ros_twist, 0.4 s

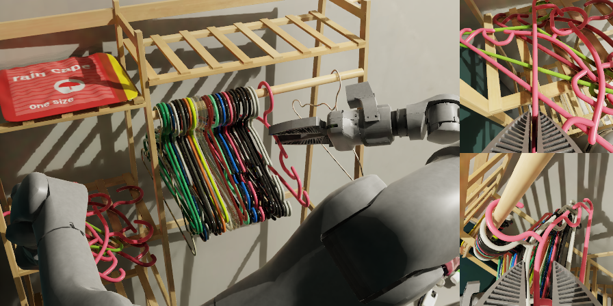R 569 -138 193, 76 59 -27, 18 -60 -78, 37. L 663 359 12, 52 -16 -84, -48 -87 -13, 8. Camera -220 573 824, 68 -50 -54, -59 -81 0

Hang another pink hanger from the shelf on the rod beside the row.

right_twist: {linear: {x: -0.086, y: -0.046, z: 0.069}, angular: {x: 0.08, y: -0.02, z: -0.01}}
right_gripper: {position: 0.038}
left_twist: {linear: {x: -0.045, y: -0.005, z: 0.070}, angular: {x: -0.13, y: 0.02, z: 0.12}}
left_gripper: {position: 0.000}
